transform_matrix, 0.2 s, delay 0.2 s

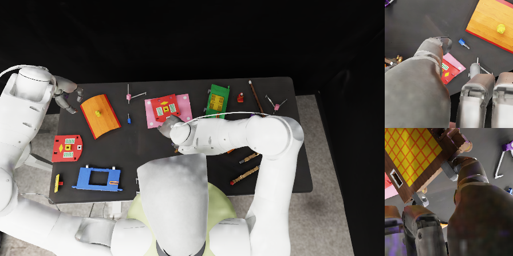R 389 42 168, 5 -8 -100, -85 -53 0, 67, tips -49 -55 204, -48 -134 202, -20 -74 103, 1 -77 96, 20 -84 87. L 477 389 320, -28 4 -96, 96 1 -28, 41, tips -47 69 201, -46 120 202, -20 74 102, 0 76 96, 18 82 86. Camera 58 -20 1217, 33 -2 -94, -3 -100 1
right matrix: 0.525 -0.849 0.052 0.389 -0.845 -0.528 -0.080 0.042 0.095 -0.002 -0.995 0.168; gripper: 0.067; thumb: -0.049 -0.055 0.204; index: -0.048 -0.134 0.202; middle: -0.020 -0.074 0.103; ring: 0.001 -0.077 0.096; little: 0.020 -0.084 0.087
left matrix: 0.004 0.961 -0.276 0.477 0.999 0.007 0.040 0.389 0.040 -0.276 -0.960 0.320; gripper: 0.041; thumb: -0.047 0.069 0.201; index: -0.046 0.120 0.202; middle: -0.020 0.074 0.102; ring: 0.000 0.076 0.096; little: 0.018 0.082 0.086

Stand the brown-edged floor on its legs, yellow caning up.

right matrix: 0.528 -0.849 0.022 0.380 -0.849 -0.528 -0.031 0.056 0.038 -0.002 -0.999 0.155; gripper: 0.059; thumb: -0.049 -0.054 0.204
left matrix: 0.005 0.961 -0.275 0.477 0.999 0.007 0.040 0.389 0.041 -0.275 -0.961 0.320; gripper: 0.040
